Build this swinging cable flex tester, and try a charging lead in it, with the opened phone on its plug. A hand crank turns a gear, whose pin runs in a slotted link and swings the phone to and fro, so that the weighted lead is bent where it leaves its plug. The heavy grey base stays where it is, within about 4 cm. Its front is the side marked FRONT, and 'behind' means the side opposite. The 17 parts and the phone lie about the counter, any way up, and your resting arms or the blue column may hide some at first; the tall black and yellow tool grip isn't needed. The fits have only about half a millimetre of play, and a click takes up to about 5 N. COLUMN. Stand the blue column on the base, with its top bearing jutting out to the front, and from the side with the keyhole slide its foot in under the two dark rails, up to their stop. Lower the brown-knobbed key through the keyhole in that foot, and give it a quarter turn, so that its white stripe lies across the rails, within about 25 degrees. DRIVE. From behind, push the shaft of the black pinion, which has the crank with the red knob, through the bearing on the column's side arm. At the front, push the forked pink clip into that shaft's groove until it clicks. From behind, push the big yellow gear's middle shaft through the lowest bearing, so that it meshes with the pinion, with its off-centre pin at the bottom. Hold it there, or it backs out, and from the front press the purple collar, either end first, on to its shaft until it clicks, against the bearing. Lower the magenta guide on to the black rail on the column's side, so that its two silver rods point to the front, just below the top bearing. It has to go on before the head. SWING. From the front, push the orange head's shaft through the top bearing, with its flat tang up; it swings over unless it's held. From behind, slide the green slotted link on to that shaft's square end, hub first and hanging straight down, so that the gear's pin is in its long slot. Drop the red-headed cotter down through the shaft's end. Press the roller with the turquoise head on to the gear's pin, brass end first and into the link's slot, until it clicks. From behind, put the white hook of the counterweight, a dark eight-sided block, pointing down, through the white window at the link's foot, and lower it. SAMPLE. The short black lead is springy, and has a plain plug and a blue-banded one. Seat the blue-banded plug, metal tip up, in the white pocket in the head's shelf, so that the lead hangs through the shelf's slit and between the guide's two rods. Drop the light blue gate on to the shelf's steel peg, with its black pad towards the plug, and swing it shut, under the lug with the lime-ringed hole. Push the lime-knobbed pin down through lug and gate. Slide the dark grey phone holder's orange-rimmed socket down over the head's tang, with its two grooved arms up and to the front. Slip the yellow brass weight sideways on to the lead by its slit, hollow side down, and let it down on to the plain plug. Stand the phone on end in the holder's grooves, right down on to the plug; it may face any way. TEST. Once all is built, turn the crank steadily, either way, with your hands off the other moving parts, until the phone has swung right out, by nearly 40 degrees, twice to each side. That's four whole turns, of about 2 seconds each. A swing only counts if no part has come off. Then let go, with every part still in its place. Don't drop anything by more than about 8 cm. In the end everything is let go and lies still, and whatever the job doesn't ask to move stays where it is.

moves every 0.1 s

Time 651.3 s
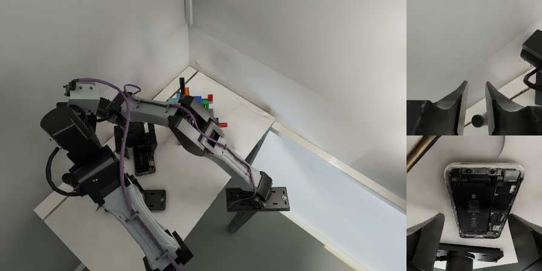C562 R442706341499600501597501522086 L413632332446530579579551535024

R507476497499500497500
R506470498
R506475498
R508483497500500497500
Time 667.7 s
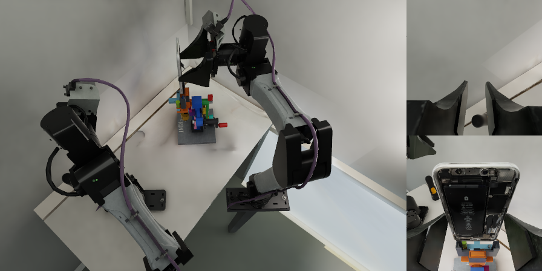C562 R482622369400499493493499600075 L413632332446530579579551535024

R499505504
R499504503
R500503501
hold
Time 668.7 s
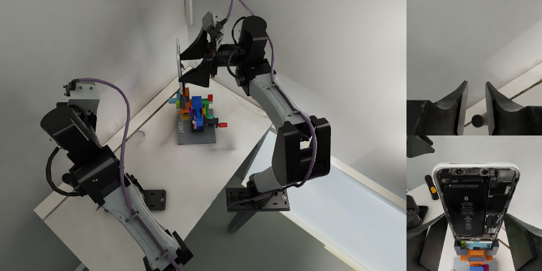C562 R482624370400499493493500600075 L413632332446530579579551535024

R502508501
R501505500
R500503500
hold
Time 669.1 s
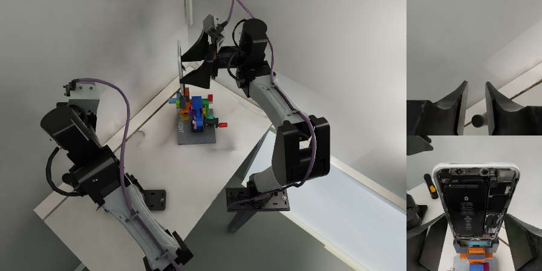C562 R483626370400499494494501600075 L413632332446530579579551535024

hold
hold
hold
hold
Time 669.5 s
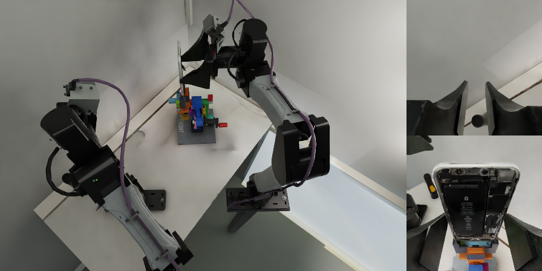C562 R483626370400499493493500600075 L413632332446530579579551535024

R500501500
R500503500
R500504500
R500506500
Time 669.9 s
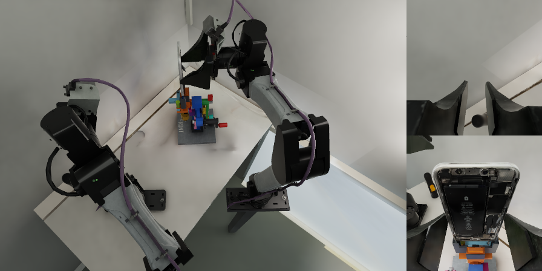C562 R483627370400499493493500600075 L413632332446530579579551535024

R500506501
R500506501
R500505501
R500504500
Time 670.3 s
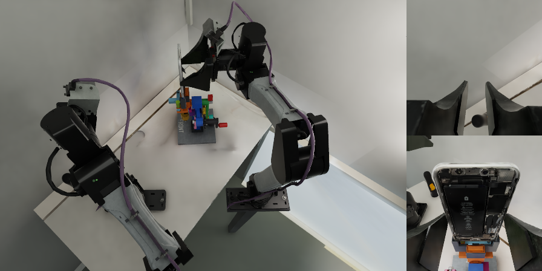C562 R483628370400499493493500600075 L413632332446530579579551535024

R500503501499500500490
hold
hold
hold
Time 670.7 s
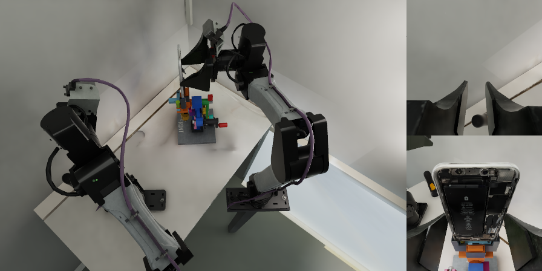C562 R483629370400499493492501600075 L413632332446530579579551535024

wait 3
R500501500
R500504500
R500507500
R500510500
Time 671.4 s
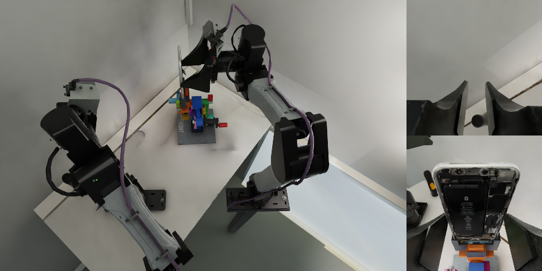C562 R483630370400499493493501600075 L413632332446530579579551535024

R500511500
R500512501
R500512501
R500511501
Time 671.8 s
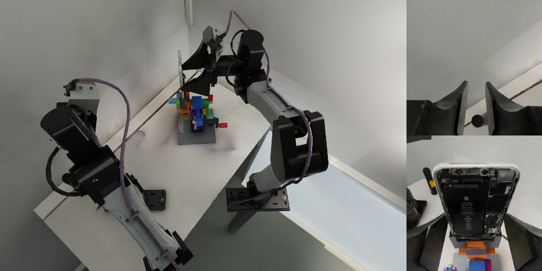C562 R483634370400499493493502600075 L413632332446530579579551535024

R500510501
R500507501
R500506501
R500507501
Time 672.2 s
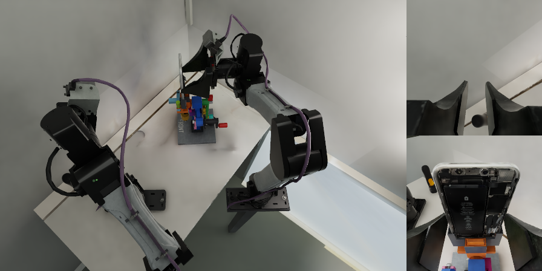C562 R483637370400499493493501600075 L413632332446530579579551535024

R500508500
R500508501501501500490
R500506501
R500505501
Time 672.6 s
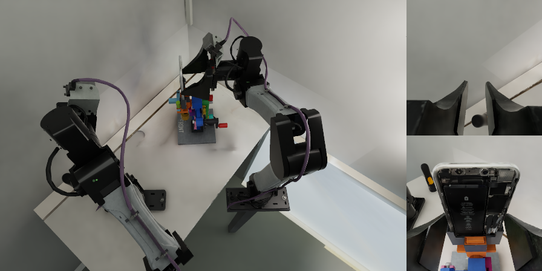C562 R483638370400499493493501600075 L413632332446530579579551535024

R500504501
R500504501
R500504501
R500504502
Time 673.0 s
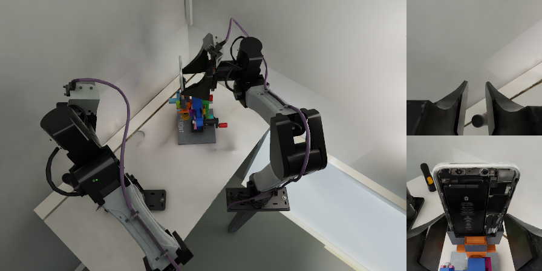C562 R483639370400499493493500600075 L413632332446530579579551535024

R500504501
R500504501
R500503501
R500503501
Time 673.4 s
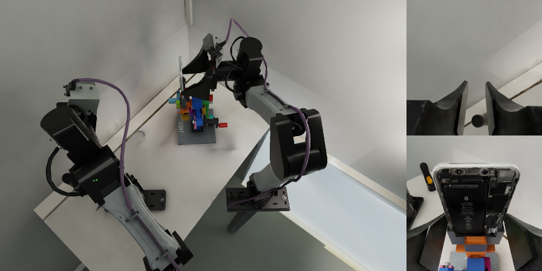C562 R483639370400499493493499600075 L413632332446530579579551535024

R500503501
R500503501
R500503500
R500503501
R500503500
R500503500
R500503500
R500502500
R500502501
R500502501
R500502501
hold
R500501500
R500499499
R500499500500500500514
R500500500500500500512
R500499500500500500510
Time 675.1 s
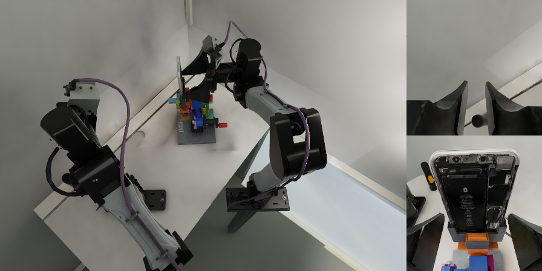C562 R483641370400500493493504600086 L413632332446530579579551535024

R500492500503500501500
R500487500506500501500
R500486499506500501500
R505480499506499501500
R510474499505499501500
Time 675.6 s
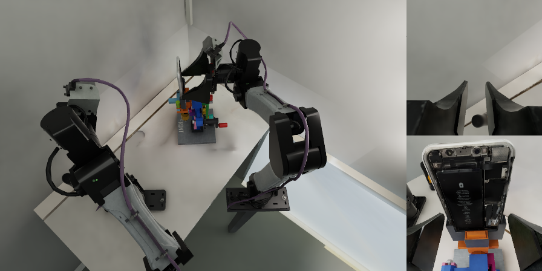C562 R483642371400500494494504600086 L413632332446530579579551535024

R517464498505499501500
R522456495504498501500
R516464490503496500500
R508475488502495500500
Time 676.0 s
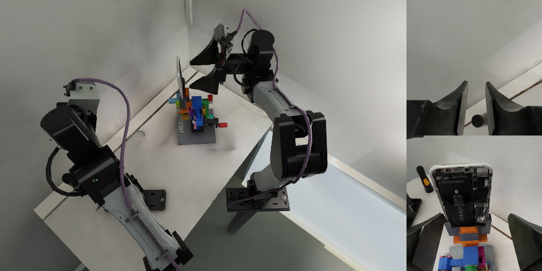C562 R489633373400499498497501600086 L413632332446530579579551535024

R500485487502495500500
R499489489501495500500
R499489490502496500500
R499489491503496500500
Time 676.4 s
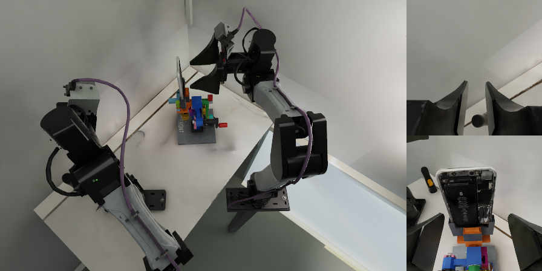C562 R490633372400499495495503600086 L413632332446530579579551535024

R499490493503497500500
R499491495503498500500
R499493497
R499496499
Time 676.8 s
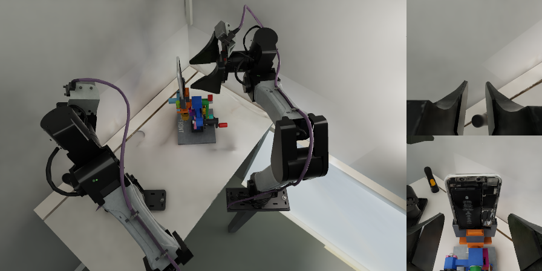C562 R490630370400499493493500600086 L413632332446530579579551535024

R500499500
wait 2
R501502500496502500500
R503502500493503500500
R506503500486507500500
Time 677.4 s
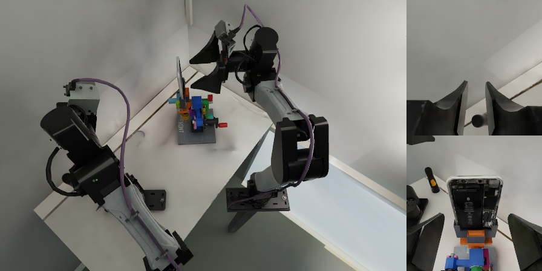C562 R490629370400499493493501600086 L413632332446530579579551535024

R509504500480509500500
R512507502475513500500
R514510503472515500500
R514513504469516500500
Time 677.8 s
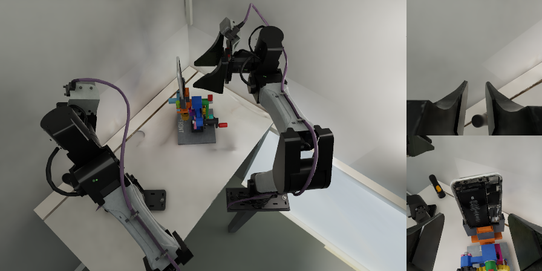C562 R493628368400499502502517599086 L413632332446530579579551535024

R514516504468516501500
R514519504467516501460
R514521503467516501460
R514524502467516501461
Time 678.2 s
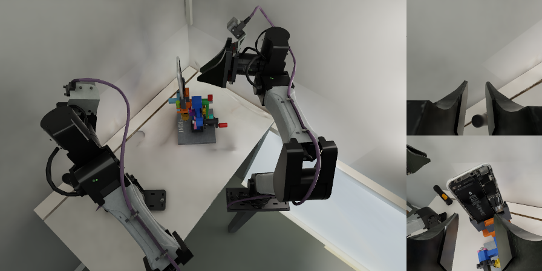C562 R497628369401501515514539591044 L413632332446530579579551535024

R514525501467516501485
R514526501467516502491
R515527501467516502500
R515528500467516502500
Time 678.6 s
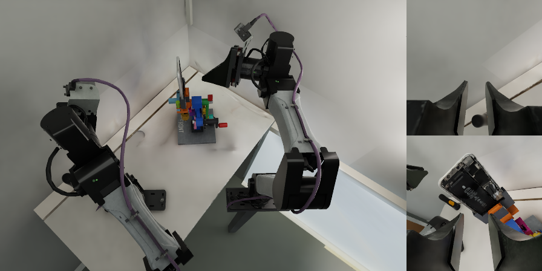C562 R500631369404506527526560575033 L413632332446530579579551535024

R515528499467516502500
R514528498467516503500
R514529497468516503500
R514530497468515503500
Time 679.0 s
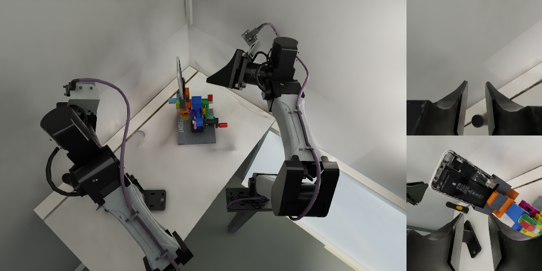C562 R504634368408514538534577554033 L413632332446530579579551535024

R514530497468515503500
R514530496468515503500
R514530495468515503500
R514530494469515503500
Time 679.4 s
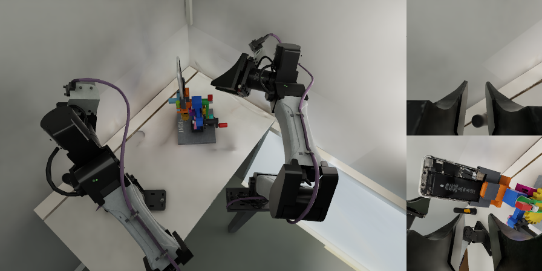C562 R508639368414523545538588528033 L413632332446530579579551535024

R513530494469515503500
R513530494470515503500
R512530493470515503500
R513530493470515504500
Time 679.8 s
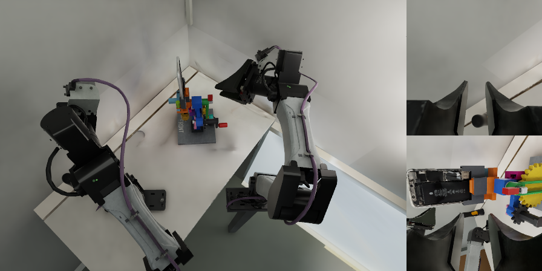C562 R512644367420534550539592500033 L413632332446530579579551535024

R512530492470515504500
R512531492469515504500
R511531491469515504500
R511532491469515503500
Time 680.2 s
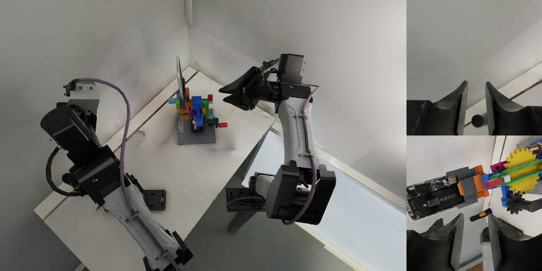C562 R515649366426545551536590473033 L413632332446530579579551535024

R511532491469514503500
R511533491469514503500
R511533492468514503500
R510533492468514503500
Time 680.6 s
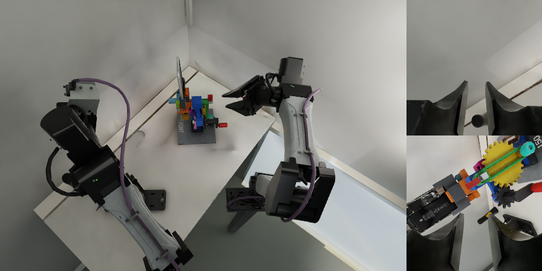C562 R518655364432556548530580448033 L413632332446530579579551535024

R509532491468514503500
R509530491468514503500
R509530491468513502500
R508529491468512501500
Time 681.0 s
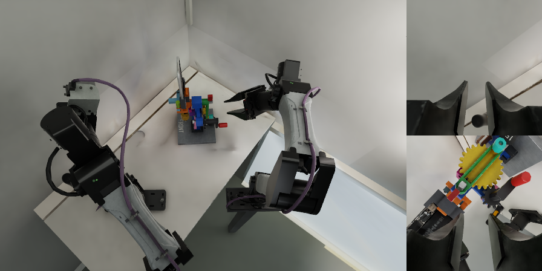C562 R520662363437567539523564426033 L413632332446530579579551535024

R506528491468512501500
R505527490468511500500
R504527488468511500500
R503527487468510499500
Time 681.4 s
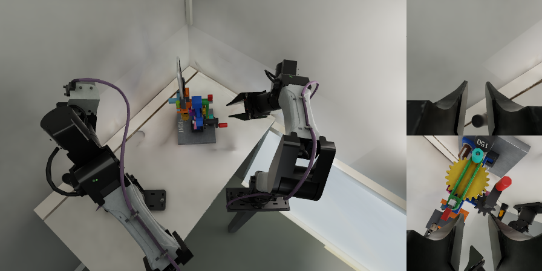C562 R522668363443577528514544411033 L413632332446530579579551535024

R502526487469508498500
R500521487474506499500
R500519487477505498500
R500517486478505498500
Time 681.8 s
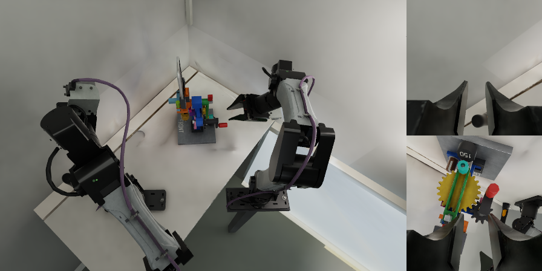C562 R523673362446583517510527404033 L413632332446530579579551535024

R499517487478504498500
R499517487479504499500
R499517486479503499500
R499516486479503499500
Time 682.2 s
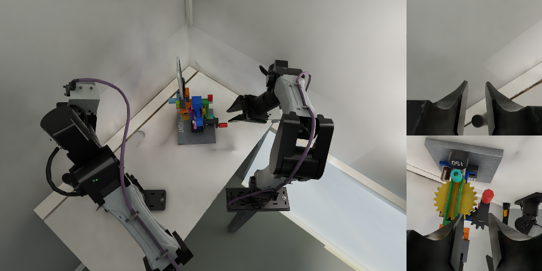C562 R523675361449586509507515401033 L413632332446530579579551535024

R498512487482502499500
R498510486485501499500
R498508486488501500500
R499507486489501500500
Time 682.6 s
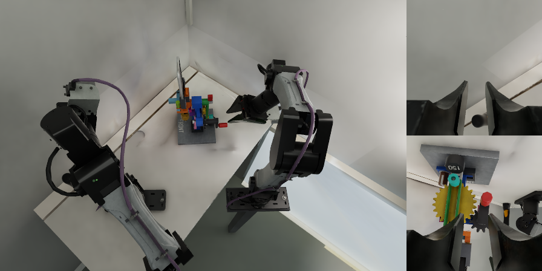C562 R523676361450587506506510401033 L413632332446530579579551535024

R499507487489500501500
R499507487490500501500
R499506489491500501500
R499504492494500500500
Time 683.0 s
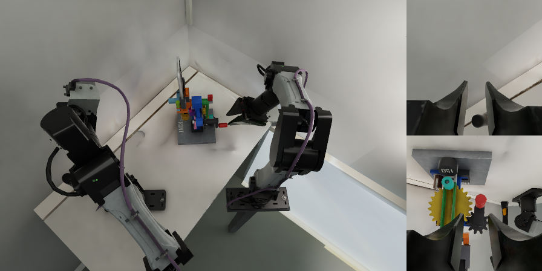C562 R523678359450587500506503400033 L413632332446530579579551535024

R499502494496500500500
R500502497
R500501498
hold
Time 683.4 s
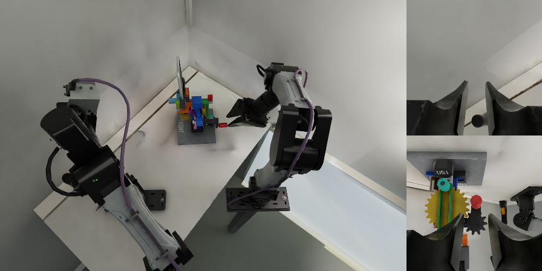C562 R523678358450587498506501400033 L413632332446530579579551535024

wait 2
R498502501
R497503501
R493507501
R491510501
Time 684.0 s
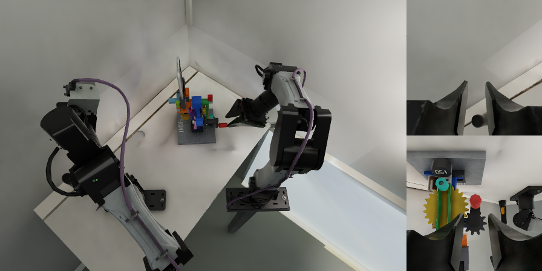C562 R521678358450587496507500400033 L413632332446530579579551535024

R490513502
R491513503
R494510505503501501500
R495510505503501501500
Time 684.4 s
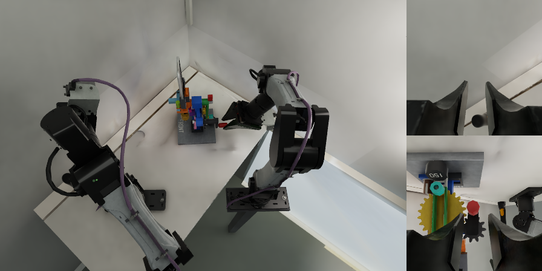C562 R519681357451587495507498400033 L413632332446530579579551535024

R495509505503501501500
R494509504503501501500
R494508504
R494508504
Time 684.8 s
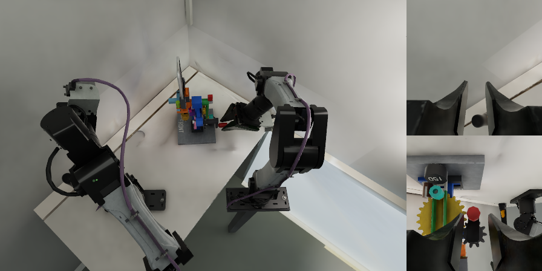C562 R517683357451587495506498400033 L413632332446530579579551535024

R495506504503501501500
R496504504503501501500
R497503504
R498502504
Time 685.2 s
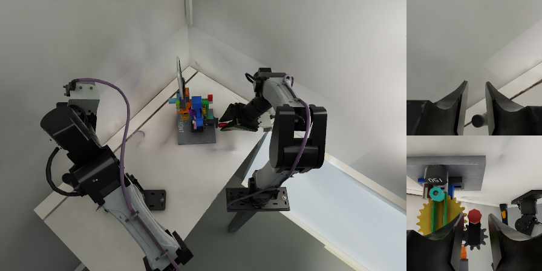C562 R517684357451587496506499400033 L413632332446530579579551535024

R498502503
R498502503
R499501502502500501474
R499500502502500501474
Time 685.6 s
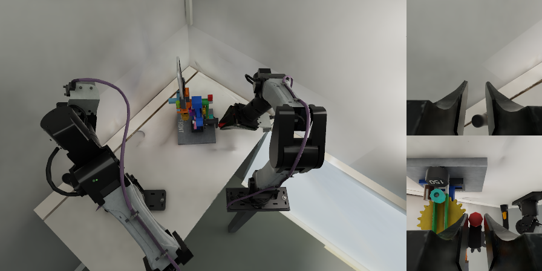C562 R517685358451587497506500400019 L413632332446530579579551535024

R499499502502500501486
R499499501501500501491
R499499499500500501491
R499499499500500501491
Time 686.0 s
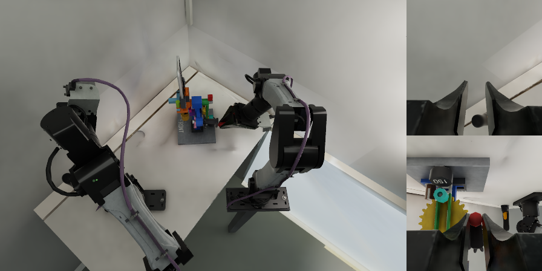C562 R516685358451587498506501400016 L413632332446530579579551535024

R499499499
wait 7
R500498493
R501498486
R501495481
R501491479
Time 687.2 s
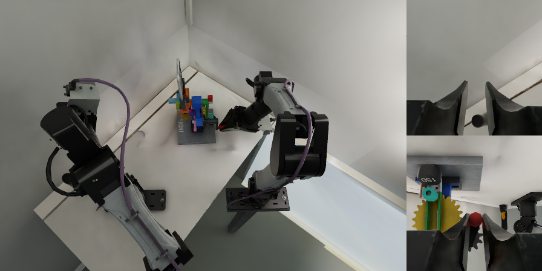C562 R517684354450587500505502400016 L413632332446530579579551535024

R500486481
R500481481
R500476487497499501490
R500473491497498501490
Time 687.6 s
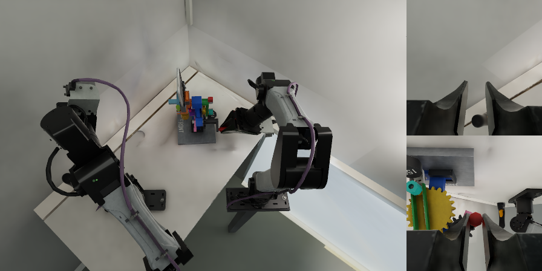C562 R517680351451587500505502400016 L413632332446530579579551535024

R499471498497498501490
R498470503
R498472510
R498476515
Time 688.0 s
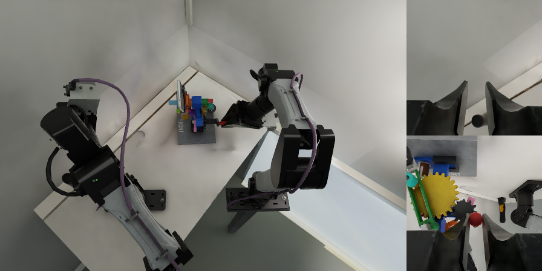C562 R517672353451587501505504400016 L413632332446530579579551535024

R499484518497499501490
R498489518495499501490
R498494520496499501490
R498497523
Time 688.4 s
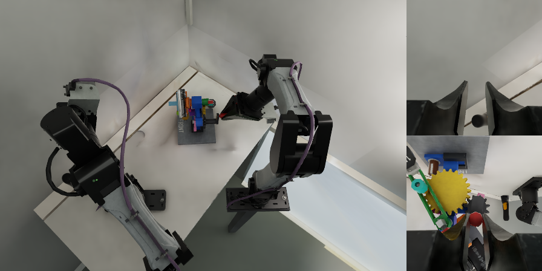C562 R517671359451587498505501400017 L413632332446530579579551535024

R498502523
R498507524
R498512522
R497517521
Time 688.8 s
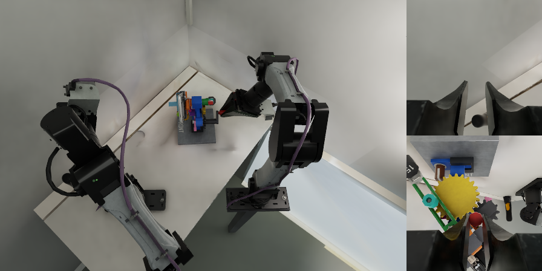C562 R516674363451587496506499400017 L413632332446530579579551535024

R497520516
R498524512
R499526505
R500526500
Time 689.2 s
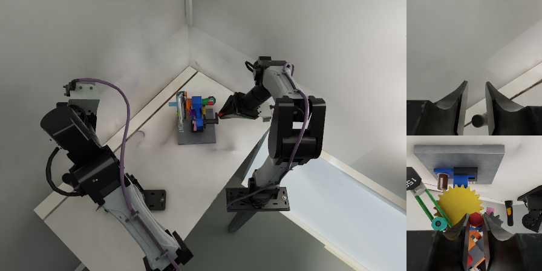C562 R516680364451587497506500400017 L413632332446530579579551535024

R500523494
R500518490
R500511489504500500490
R501507488505500500490
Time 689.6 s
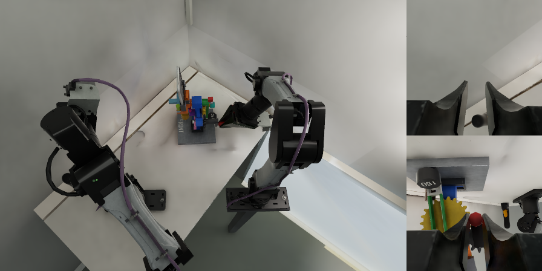C562 R516685358450586496505498400017 L413632332446530579579551535024

R501503487504500500490
R501499483
R501494482
R501489480
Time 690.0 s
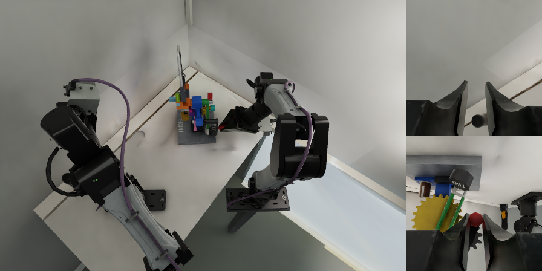C562 R517684354450586500505503400017 L413632332446530579579551535024

R501483481
R500479483
R500475488
R500471493497498500490
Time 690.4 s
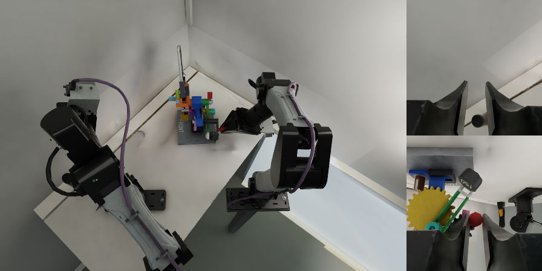C562 R517680351450587499504502400017 L413632332446530579579551535024

R499470500498498500490
R498470506
R498474513
R499478517
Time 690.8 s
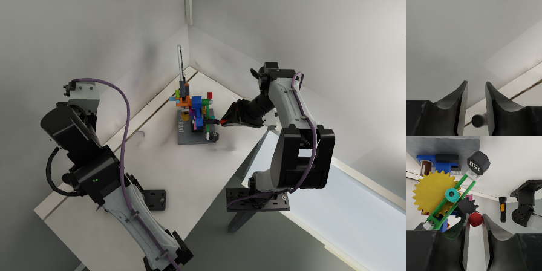C562 R517672354450587502504505400017 L413632332446530579579551535024

R499487518496499501490
R498492517495499501490
R498497518496499501490
R498500520
